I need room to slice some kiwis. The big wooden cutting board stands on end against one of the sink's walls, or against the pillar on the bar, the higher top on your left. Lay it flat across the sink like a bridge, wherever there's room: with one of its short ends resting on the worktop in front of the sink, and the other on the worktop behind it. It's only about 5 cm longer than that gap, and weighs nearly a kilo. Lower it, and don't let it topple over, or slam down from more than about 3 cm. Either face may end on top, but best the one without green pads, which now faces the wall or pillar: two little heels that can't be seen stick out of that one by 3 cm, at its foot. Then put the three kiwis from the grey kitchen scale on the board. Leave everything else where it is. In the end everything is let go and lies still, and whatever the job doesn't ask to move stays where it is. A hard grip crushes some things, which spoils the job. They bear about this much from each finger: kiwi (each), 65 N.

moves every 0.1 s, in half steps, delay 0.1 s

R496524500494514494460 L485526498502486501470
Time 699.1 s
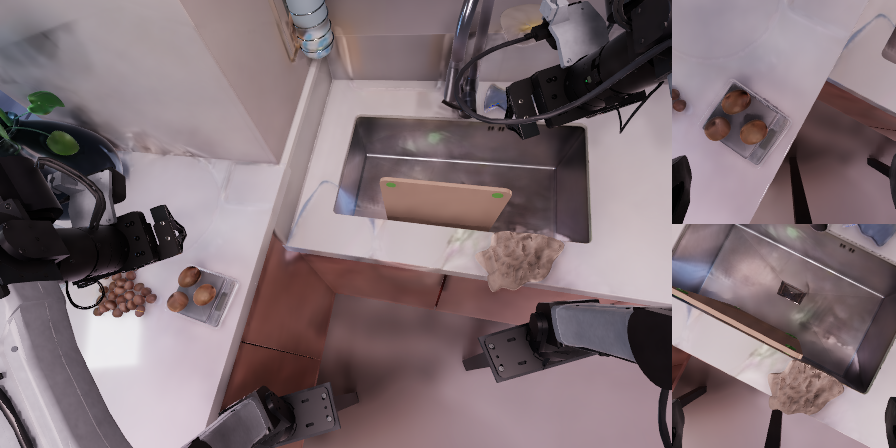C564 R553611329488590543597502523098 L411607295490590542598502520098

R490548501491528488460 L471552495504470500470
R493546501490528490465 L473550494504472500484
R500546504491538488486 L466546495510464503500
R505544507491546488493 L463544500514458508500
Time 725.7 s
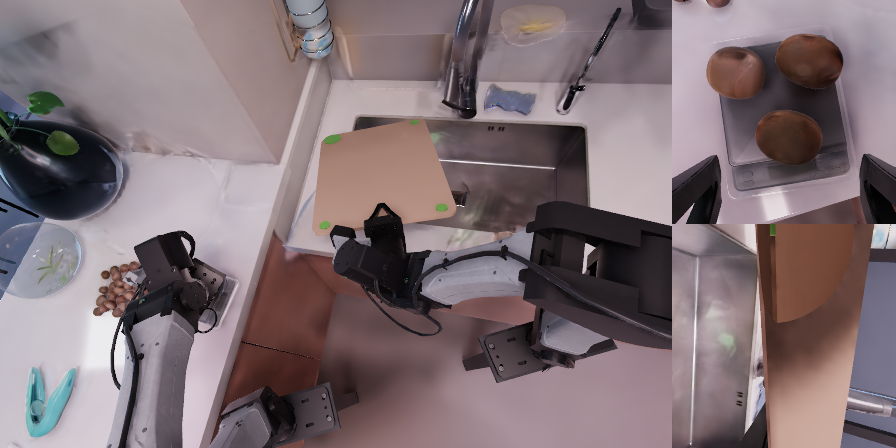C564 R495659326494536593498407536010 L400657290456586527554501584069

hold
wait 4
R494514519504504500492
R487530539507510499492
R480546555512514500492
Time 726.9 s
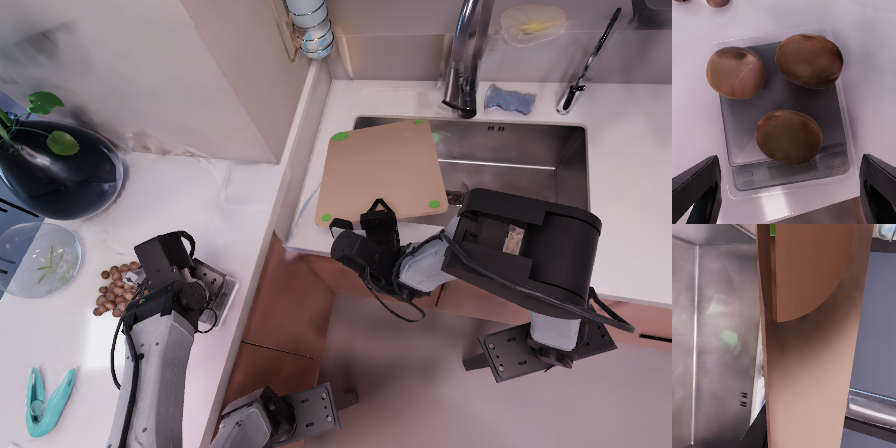C564 R493671335501535594497406535010 L400657290456586527554501584069

R465522565523520508492
R472526562524524507492
R480530560523524504492
R494520540518520501492
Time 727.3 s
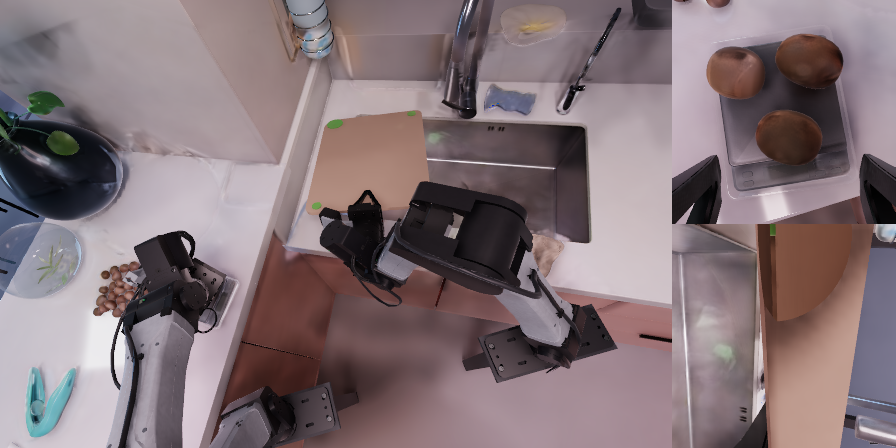C564 R487677345505528596501404528010 L400657290456586527554501584069

R497522535514520499492
R497522530514518499492
R490526534514518499492
R494524522512514500492
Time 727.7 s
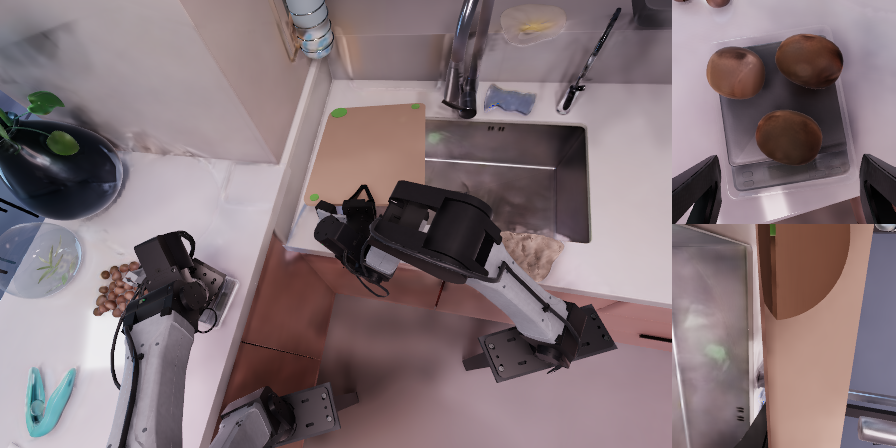C564 R484681351512521597504402521010 L400657290456586527554501584069

R497524517508512498492
R499522513505512498492
R496522516507512499492
R497524514505510498492
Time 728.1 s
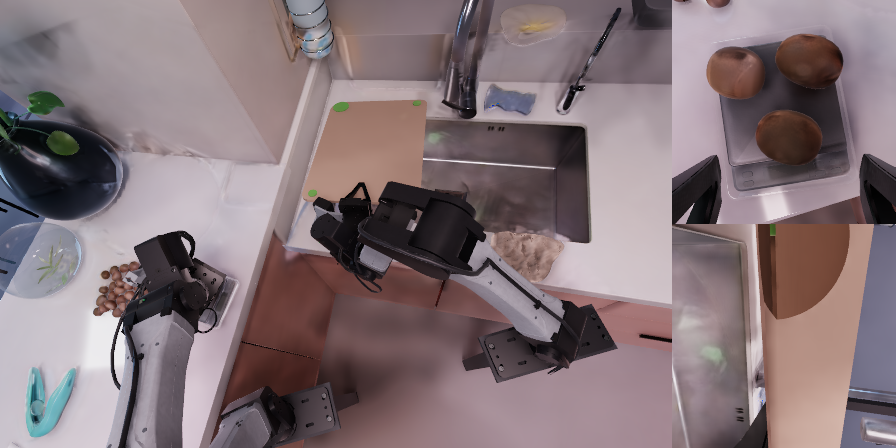C564 R483683353516519597504402519010 L400657290456586527554501584069

R499528513504510497492
R500530512502508497492
R500532512503508495492
R502528508502508497492
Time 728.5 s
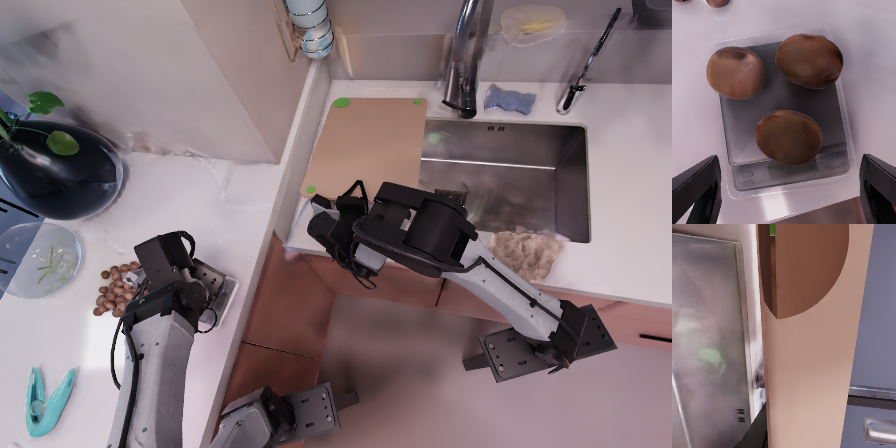C564 R482684355518517597505401516010 L400657290456586527554501584069

R503524504502506497492
R504520500
R504518500
R502518501
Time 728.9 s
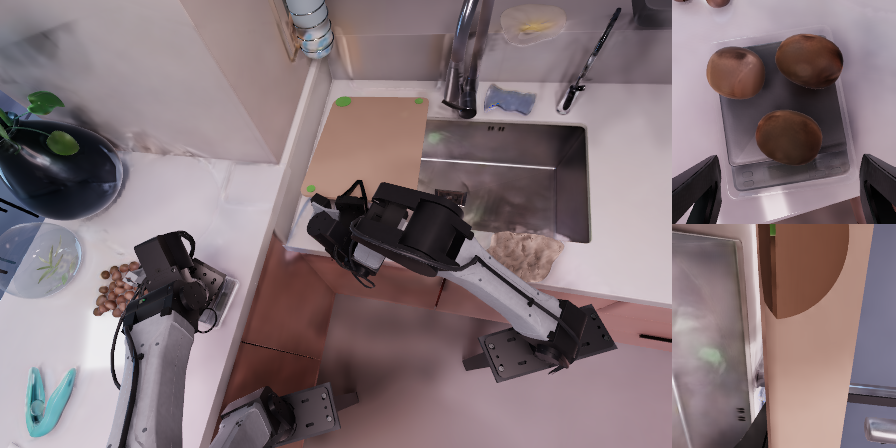C564 R482685356519516597505401515010 L400657290456586527554501584069

R502520501
R503520499
R503514499
R503506499
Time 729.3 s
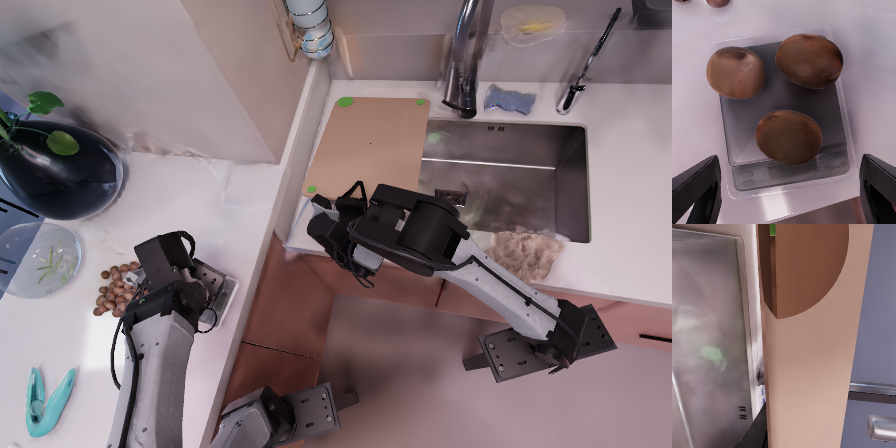C564 R482687356521516597505401515010 L400657290456586527554501584069

hold
hold
hold
R500520500
R500538500503500499492
